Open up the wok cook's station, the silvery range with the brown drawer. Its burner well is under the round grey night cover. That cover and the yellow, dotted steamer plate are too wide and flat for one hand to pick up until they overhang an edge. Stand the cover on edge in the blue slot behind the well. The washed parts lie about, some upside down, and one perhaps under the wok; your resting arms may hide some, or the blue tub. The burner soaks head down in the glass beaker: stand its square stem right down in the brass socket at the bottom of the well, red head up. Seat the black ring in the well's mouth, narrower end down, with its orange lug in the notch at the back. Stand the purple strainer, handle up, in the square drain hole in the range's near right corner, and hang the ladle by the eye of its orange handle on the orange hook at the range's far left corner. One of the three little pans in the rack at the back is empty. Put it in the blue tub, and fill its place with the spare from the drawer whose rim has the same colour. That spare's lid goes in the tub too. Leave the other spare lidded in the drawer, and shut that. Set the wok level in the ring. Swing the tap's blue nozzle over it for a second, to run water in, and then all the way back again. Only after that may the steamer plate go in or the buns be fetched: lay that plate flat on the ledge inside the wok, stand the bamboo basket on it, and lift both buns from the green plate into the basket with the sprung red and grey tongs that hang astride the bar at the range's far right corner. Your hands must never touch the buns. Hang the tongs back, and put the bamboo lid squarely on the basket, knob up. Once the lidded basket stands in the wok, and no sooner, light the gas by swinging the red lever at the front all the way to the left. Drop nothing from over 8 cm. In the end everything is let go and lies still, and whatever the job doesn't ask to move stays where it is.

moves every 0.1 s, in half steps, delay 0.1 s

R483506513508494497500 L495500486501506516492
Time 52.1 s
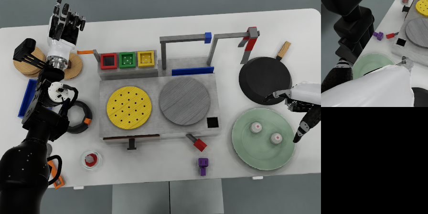C573 R566673295440568458450509586096e620619231 L434659374535430562466552578101e422652259

R466510524517488493500 L492502471502512534492
R431512541531476490490 L473506452502516556491
R410516556541468489490 L470506440501522570495
R390514560545462489488 L462504435503522572490
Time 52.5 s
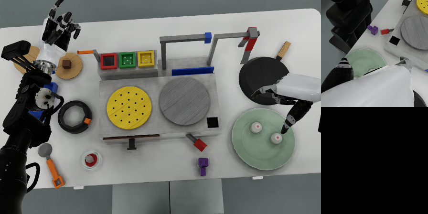C573 R556677303452581466439497579088e617623238 L434660365567449554461537584089e410648254

R383512562545462489493 L462500437503522572492
R380510560545462491491 L466500437503522572489
R380512558543462491494 L468494438505524575492
R382510552543464489495 L468492436505524577488
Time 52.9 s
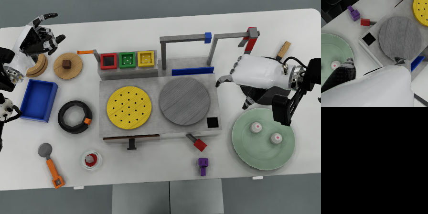C573 R534680315467593484420481556075e608629253 L429662351592492538463515592073e394636245

R382506550543464489500 L468488436505524577491
R411504534531474492500 L470490438505524575488
R438500520518482495500 L472490438505524575492
R471500510508492499500e479484519 L476488438505524573489
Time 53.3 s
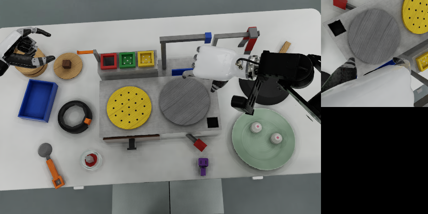C573 R517682323475597500410476536072e598631263 L424663337587544521479496598055e386621237

R488500503e491480509 L478486440505524571492
R497492508 L480488440505524573493
R502496504 L480490438505526573500
L482490441505526571500
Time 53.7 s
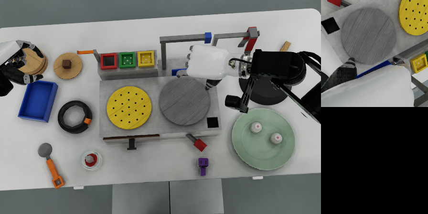C573 R515682324474597501409475534072e596629265 L420664324554584508503489599042e383611229

L484492441505524569500
L491490457504518550500
Re498484502 L496492472502512532500
Re498484502 L497496488501506514500
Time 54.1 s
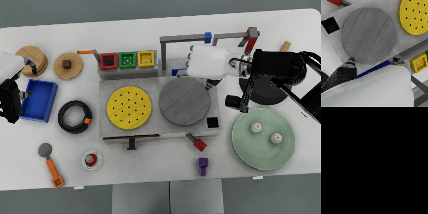C573 R516683323474597500409476535072e596628265 L417663315520598505520491598042e382607223

R498490504 L500496496
hold
R500504498
hold
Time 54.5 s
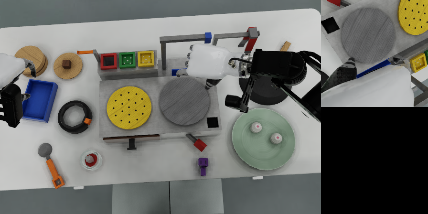C573 R516682323474597501409476534072e596627265 L417663314519598505521491597042e382606222

hold
hold
hold
hold
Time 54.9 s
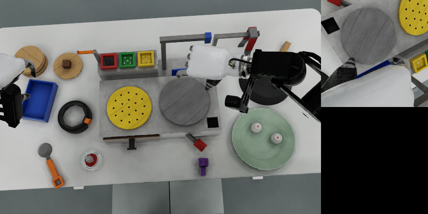C573 R515682323474597501409476534072e595627266 L417663314519598505521491597042e382606222

R497510508507494488500
R495522516514490479500
R480538527522478469500
R471552538527468462500
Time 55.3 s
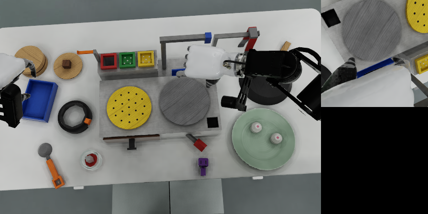C573 R516687327489599509404487526072e590626268 L417663314519598505521491597042e382606222

R468546530520472469500
R470534522513480481500e436486526
R485528511507490490500e459486515
R485510509506496496500
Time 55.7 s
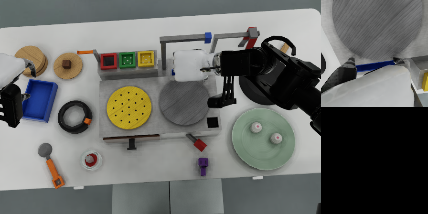C573 R513696333503598519401501511072e580625273 L417663314519598505521491597042e382606222

R494512502
R496510498
R498508498
R498504498
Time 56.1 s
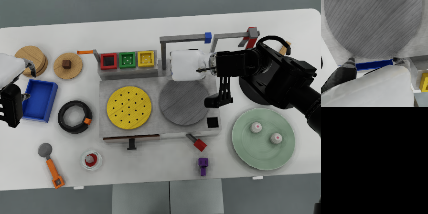C573 R512697333503598520401501511072e578624274 L417663314519598505521491597042e382606222

R498504498
R498504498
R498504498
hold
R499502488
R497500480
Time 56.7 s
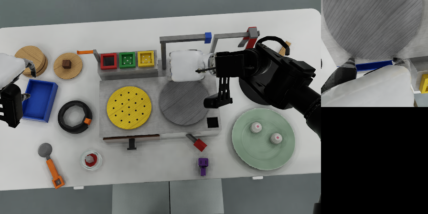C573 R511697332503598520401501510072e578624274 L417663314519598505521491597042e382606222

R500498470
R501498464
R501498458
R501498456e521474491
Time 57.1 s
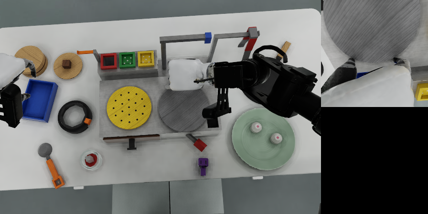C573 R510698324503598520401501510072e582622273 L417663314519598505521491597042e382606222

R501498458e519474491
R499496458
R500498470498500502500
R503498482
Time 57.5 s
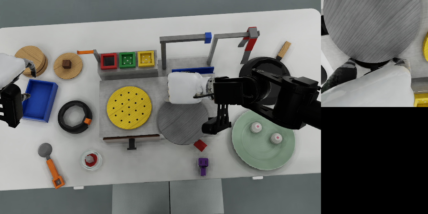C573 R510698317503598520400501510072e585620271 L417663314519598505521491597042e382606222

R502492496
R502488504
R501474510
R501462510
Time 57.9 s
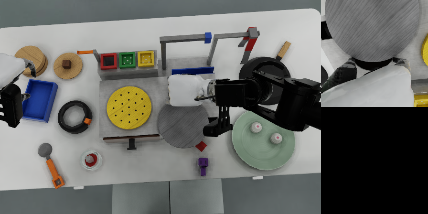C573 R510696316503598519400501510072e586618271 L417663314519598505521491597042e382606222

R501464508
R500472506
R500484504
R500490502
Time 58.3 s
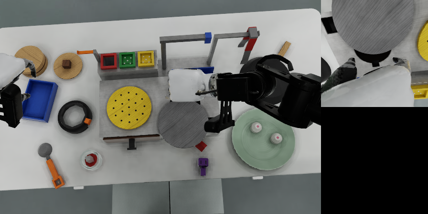C573 R510691317503598519401501510072e587616270 L417663314519598505521491597042e382606222

R500496500
R500496502
R500496502
R500496502
hold
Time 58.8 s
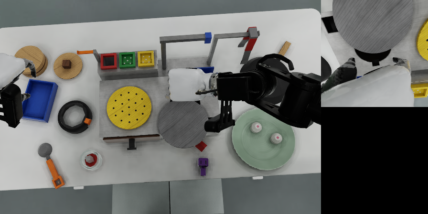C573 R510690317503598519401501510072e587616270 L417663314519598505521491597042e382606222

hold
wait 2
R505498492493512510500
R507496482487526519500
R520498473476544528500
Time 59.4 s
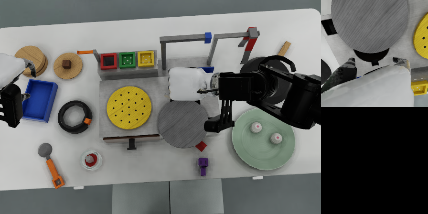C573 R510689315497599515402494519072e591617268 L417663314519598505521491597042e382606222

R526498466469556536500
R535498464465562536500
R537498462462562533500
R537498462458564529492
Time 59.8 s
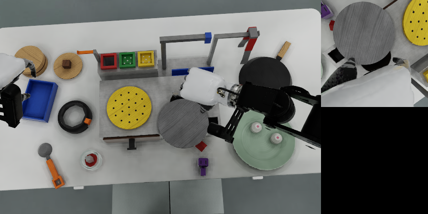C573 R513687310476597499419481556072e601620261 L417663314519598505521491597042e382606222

R537500460456566527492
R535500458454564525492
R535502456454560523495
R531502458452558523493
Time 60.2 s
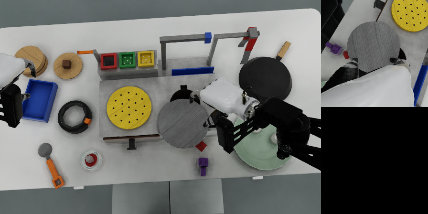C573 R519685302453587485458492590060e609623252 L417663314519598505521491597042e382606222

R529504458450558523500
R529506462450558521494
R527506462448558520500
R524506466448556520493
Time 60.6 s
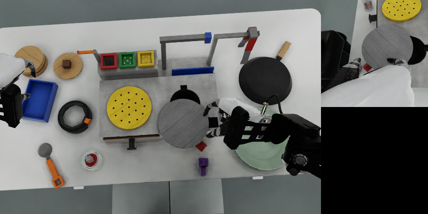C573 R525685294431570481498524597050e614623246 L417663314519598505521491597042e382606222

R522508469450556521495
R520510475450556523493e507482486
R520512477448556524495e505478488
R516502497454556523495
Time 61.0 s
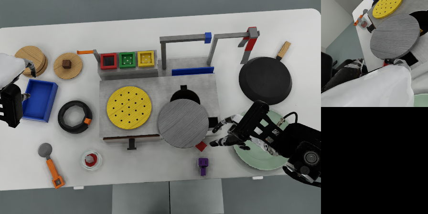C573 R529687287412548492530565570039e616622242 L417663314519598505521491597042e382606222

R514508497452556523500
R512516497450556527500
R510524499448556526500e502502496
R504530502448554524500e495504508
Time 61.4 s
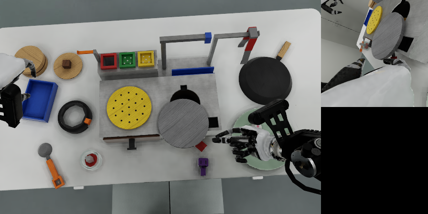C573 R531688286406533513535588532035e616622241 L417663314519598505521491597042e382606222

R493522512458548523500
R481530507471530516500
R476540498481516509500
R474528496492506505500e484506529
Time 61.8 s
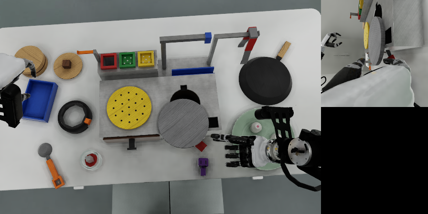C573 R529694288409525533526597497035e615625243 L417663314519598505521491597042e382606222

R480520493e486492525
R487498507
R496500502
hold
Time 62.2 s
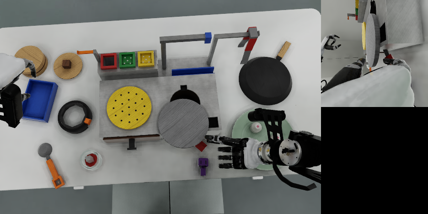C573 R526697288409525533525597495035e613626247 L417663314519598505521491597042e382606222

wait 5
R490502503
R483504507
R473502512
R469502516e475498536
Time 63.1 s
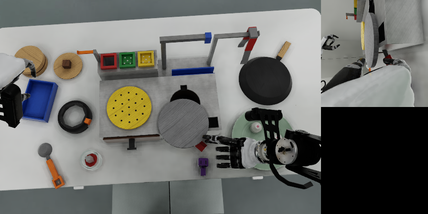C573 R524698289409525533525597495035e611626249 L417663314519598505521491597041e382606222

R469504514e473492536
R471496516
R479498509
R488500505
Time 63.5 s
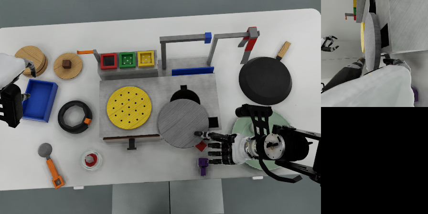C573 R519699291409525533525597495035e608626254 L417663314519598505521491597041e382606222

R494500504500500500468e491490511
R498498502500500500468e493488508
R500498506502500498495
R500498504500500500495
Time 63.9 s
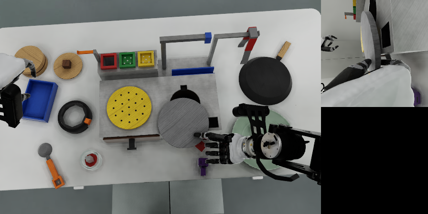C573 R518699291409525533525597495010e606625256 L417663314519598505521491597041e382606222

R500500502500500500495
R500490500
R500482500
R500470502
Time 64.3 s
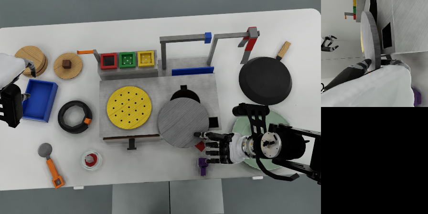C573 R518698291409526533525597495010e606624256 L417663314519598505521491597041e382606222

R502462502e498458500
R502468504e496456504
R497470510
R498484506
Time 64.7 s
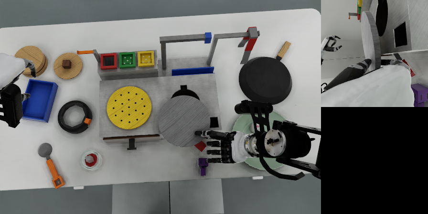C573 R518692291409526533525597494010e606619256 L417663314519598505521491597041e382606222

R500494502
hold
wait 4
R500488500
R502478502
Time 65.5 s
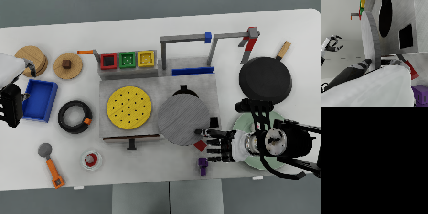C573 R518690291409525533525597495010e606616256 L417663314519598505521491597041e382606222

R505468516513492493495
R508464531523486486495e484448505
R512468553538476475495e471438514
R511466575552466468495
